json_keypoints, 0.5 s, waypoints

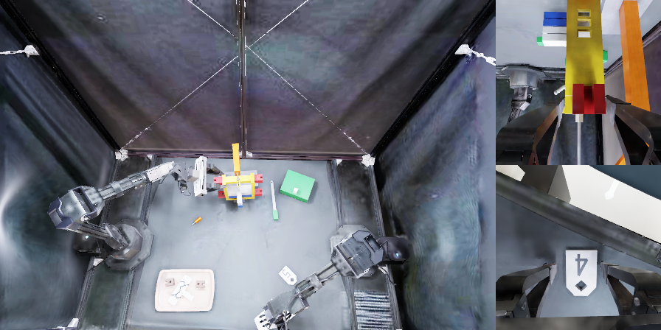R -255 -137 21, -16 -8 -98, -40 92 -1, 59. L 217 76 198, 7 -77 -64, 100 9 0, 42. Camera -241 -32 1236, 45 1 -89, 2 -100 0
{"right": {"points": [-235.9, -127.0, 139.2, -239.4, -172.6, 21.5, -270.8, -100.6, 20.8]}, "left": {"points": [208.6, 167.9, 274.8, 247.5, 78.6, 198.2, 186.1, 73.3, 198.0]}}

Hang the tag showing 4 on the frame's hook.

{"right": {"points": [-235.2, -126.5, 128.6, -237.2, -172.2, 10.7, -269.6, -99.3, 10.0]}, "left": {"points": [208.6, 167.9, 274.8, 227.0, 76.9, 198.1, 206.6, 75.1, 198.1]}}
